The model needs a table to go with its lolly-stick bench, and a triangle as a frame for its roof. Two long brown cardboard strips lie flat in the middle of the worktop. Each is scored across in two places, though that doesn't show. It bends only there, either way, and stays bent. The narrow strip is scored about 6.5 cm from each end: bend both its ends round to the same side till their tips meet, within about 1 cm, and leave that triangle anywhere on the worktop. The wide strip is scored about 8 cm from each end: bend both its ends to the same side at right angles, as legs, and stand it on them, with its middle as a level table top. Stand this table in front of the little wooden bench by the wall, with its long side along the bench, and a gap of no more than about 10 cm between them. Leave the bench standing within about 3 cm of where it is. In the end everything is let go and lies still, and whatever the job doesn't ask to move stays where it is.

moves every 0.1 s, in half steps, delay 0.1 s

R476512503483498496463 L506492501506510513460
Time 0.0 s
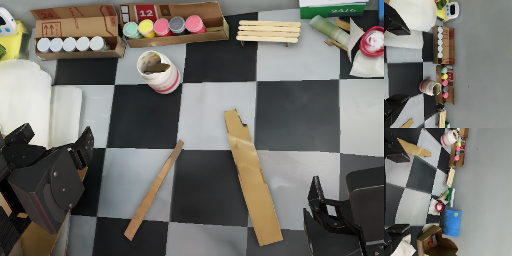C567 R503674286488555583599498516105e527615163 L390677309512557582599499487105e378636181

R449524506468496494463 L510486501512520523460
R431510517466494495469 L516484499514524526460e417478500
R429508523466496495488e474592601 L516486499513526528460e416476505
R429508526466496495500e452594620 L518486498511526529460
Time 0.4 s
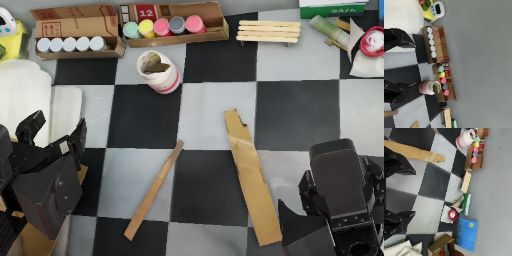C567 R495681285491575566598497518069e525625173 L391673310513551585595516475061e368634180

R431508529468494494500 L516486499513524528460
R431510529468494494500 L519484500514526526460
R430514527466496495500 L516484499513526528473
R437528520457496492500e508532672 L515486498511524529488
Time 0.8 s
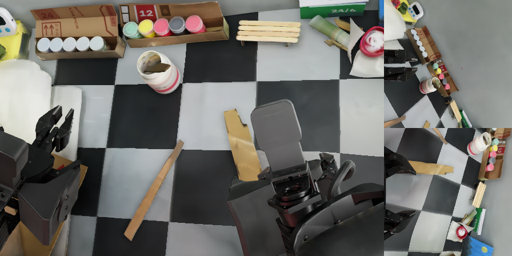C567 R483685288493587549598497521068e515640194 L394670310519547587584538461006e356629183

R410530507441492492500e597504730 L516484499514524529500
R411538513434484492500e656480780 L517482501513524525500
R435550510427486485500e653458801 L513486501511522521500
R472560501423494475500e621448780 L510490501509516518500
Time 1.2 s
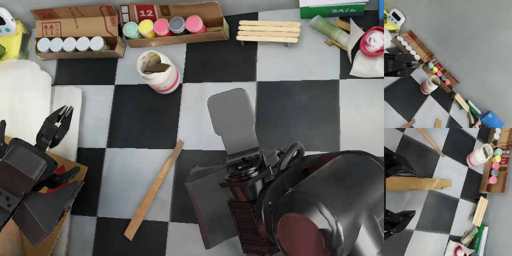C567 R465688291487590541597503525068e515642209 L396666310524543587567557453000e346625186

R507578496425500467500e582444741 L507494500507512515500
R532584501437504464500e547446692 L509494499505510511500
R537574510458504467500e517456633 L506494501505510508500
R515544521487498482500 L507496500504508507500
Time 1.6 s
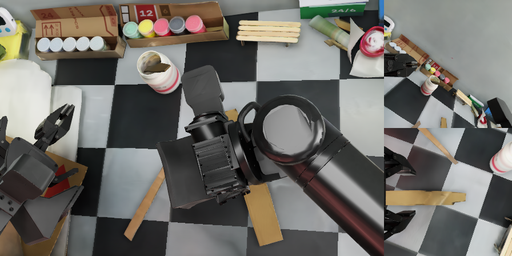C567 R459698290495600508597503526068e525637239 L398665310528541587557566450000e342622189

R484522505493496497500 L503498501503506508500
R487518501494498499500 L503498501501504506500
R489514502494500499500e500486531 L503498501503504505500
R492514503e504482533 L504498500
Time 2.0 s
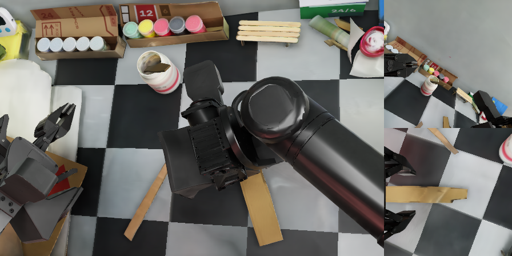C567 R458704291499600501596501527068e524635248 L398664311529541586552569450000e340621190

R499508506
R501504502 L503494501504508510500
L506490501509514518500
Re511486517 L510488501510518520500
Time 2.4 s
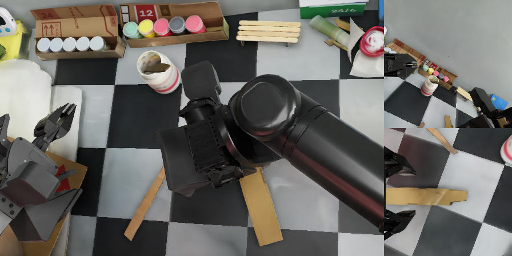C567 R457705291499600501596500527068e524633251 L398663311531540586546573450000e338620192

Re511486517 L509494499505510511500
R504500502 L504498500
hold
hold
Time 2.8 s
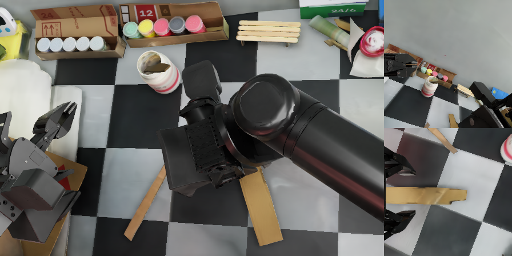C567 R458705292500600501596500527068e525632253 L400662311533540586537578450000e335618194

hold
hold
hold
hold
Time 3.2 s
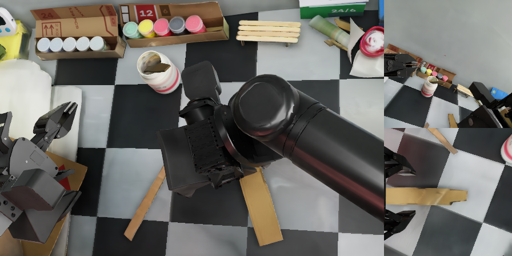C567 R457705291500600501596500527068e525631253 L400662311533540586537578450000e335618194

hold
R503504501
R506510501
R507512500
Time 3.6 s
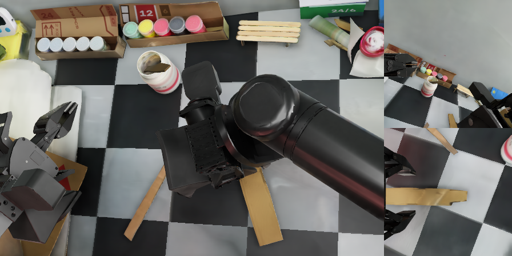C567 R457706291499600501596501527068e526631253 L400662311533540586538578450000e335618194

R509512499
R509514499e508490514
R509514499e510488515
R511514503
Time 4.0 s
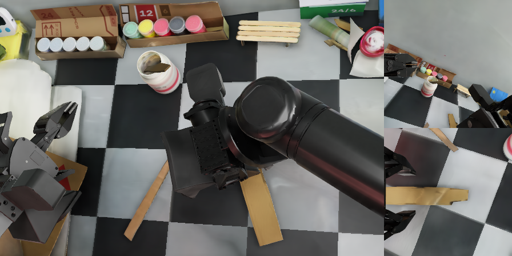C567 R458708291499600501596501527068e527631254 L400662311533540586538578450000e335618194

R508514502499502498500
R508514502
R506514501
R503514501
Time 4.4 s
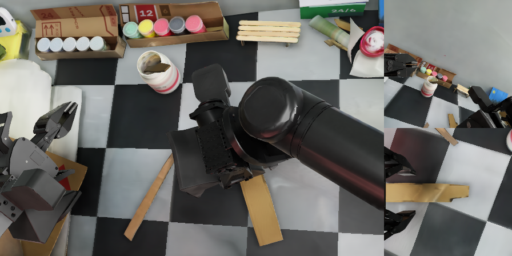C567 R460710292500600500597500526068e527630255 L400662311533540586538578450000e335618194

R500512500
R500512500
R500514500e501494509
R502512499e501494509
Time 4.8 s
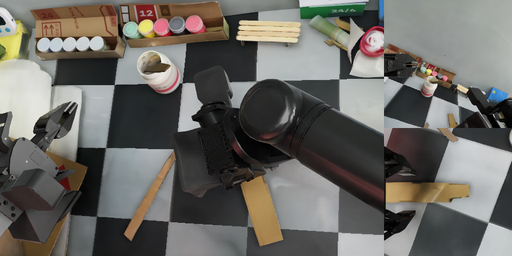C567 R460712292499600500597501526068e527630255 L400662311533540586538578450000e335618194

R504510500
R503508501
R503508501
R501508502
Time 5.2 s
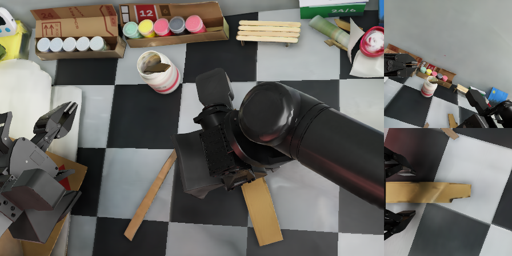C567 R460714292500600500597500526068e527629256 L400662311533540586538578450000e335618194

R500510500
R500508500
R500508500
R500500500
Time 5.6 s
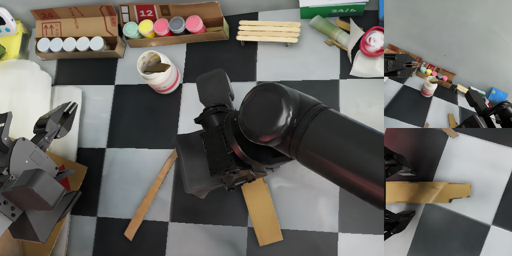C567 R460715292499600500597500526069e526629256 L400662311533540586538578450000e335618194

hold
hold
hold
hold
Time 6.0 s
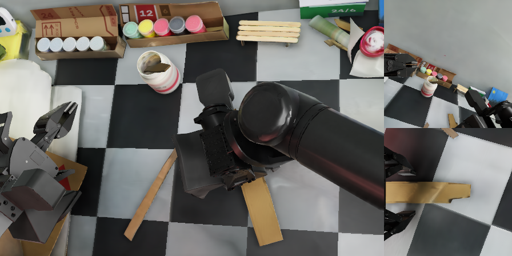C567 R460715292500600500597500526068e526629256 L400662311533540586538578450000e335618194

R500498500500500500460 L508496502504508507500
R500494500500500500460 L518492506508516516500
R499494498499500503460 L520492506511518521500
R501496497498500501460 L522494505511518521500
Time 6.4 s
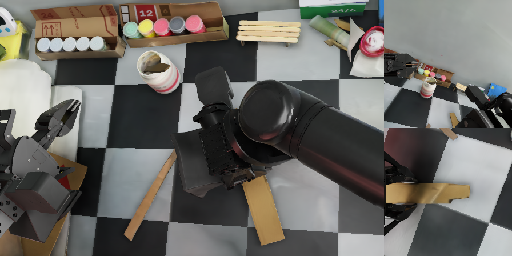C567 R460713292500600501597500526040e527629256 L402660311536539585528582451000e334617197

R503498498500500500461 L524496504508518521500
R502498499500500500461 L522494505508518521500
L522494505510518520500
L522494505510518520500
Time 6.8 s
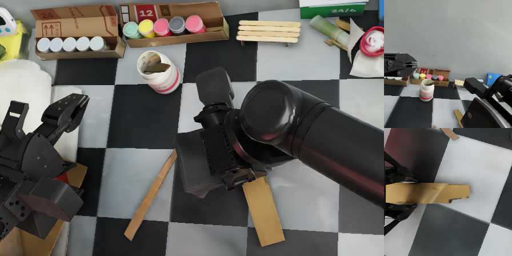C567 R460713292499600500597501526040e527629256 L407658313541538583509589455000e331616202

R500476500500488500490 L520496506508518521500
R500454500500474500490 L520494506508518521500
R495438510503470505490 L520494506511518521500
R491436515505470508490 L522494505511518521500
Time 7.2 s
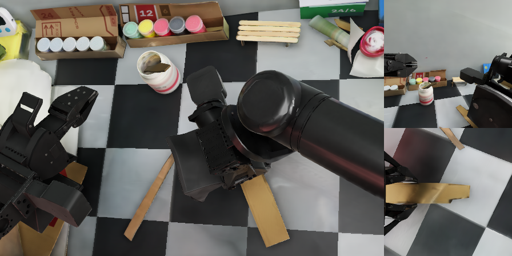C567 R460707291499600499593502537040e528627258 L411657314546539580490592461000e330616207

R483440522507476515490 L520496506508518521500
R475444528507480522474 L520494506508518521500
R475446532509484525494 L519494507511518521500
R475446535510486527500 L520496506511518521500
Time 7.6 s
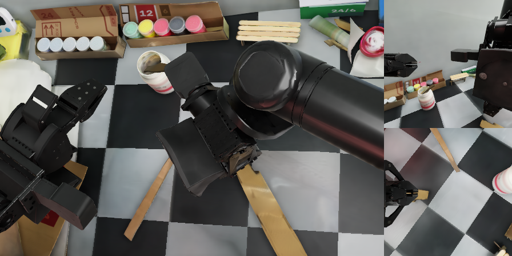C567 R456696294486599502585511552000e531623262 L416655315550540577472591471000e329615212

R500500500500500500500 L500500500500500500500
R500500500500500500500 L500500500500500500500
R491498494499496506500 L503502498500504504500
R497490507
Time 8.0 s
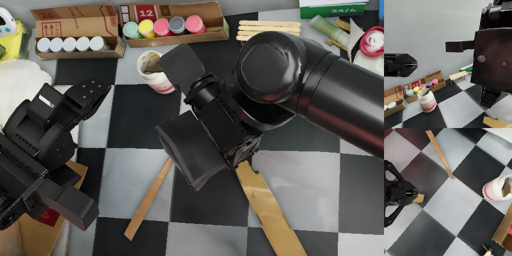C567 R453693296479598503582516555000e532622262 L418654315551541576466590474000e329615213

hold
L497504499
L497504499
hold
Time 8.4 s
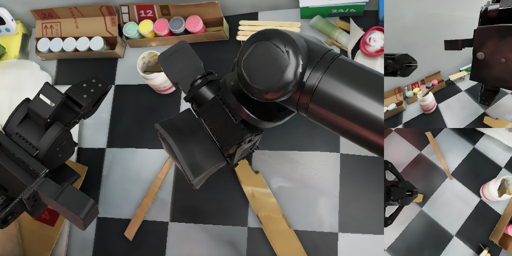C567 R453692296478598503582516555000e533621262 L418654315551541575465590475000e329615214

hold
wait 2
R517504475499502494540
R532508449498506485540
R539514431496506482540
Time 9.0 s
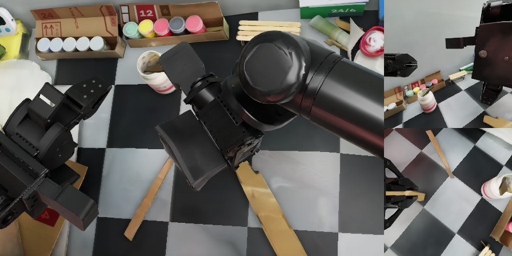C567 R456692295482598504583513554018e534622261 L418654315551541575465590474000e329615214

R521512451495502492539
R524518455495502492527
R534524448497504488515
R533528437496504486500
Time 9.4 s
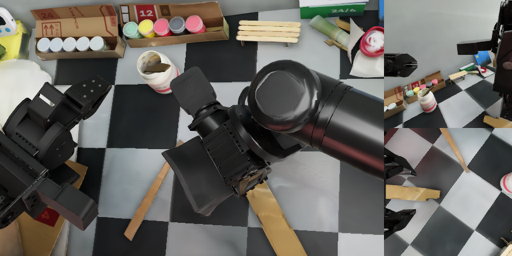C567 R462694285491600503586506551065e538623256 L418654315551541575465590475000e329615214

R521520454496502490500
R512524467
R513528475498502497500e512494497
R515530474e511494498
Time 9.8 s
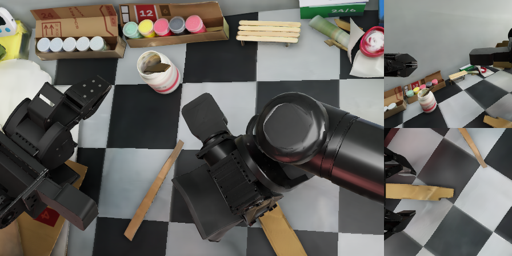C567 R466699278496600501587502549067e540624252 L418654315551541575465590475000e329615214

R512522481
R509518485
R507516484499500498500
R507514484
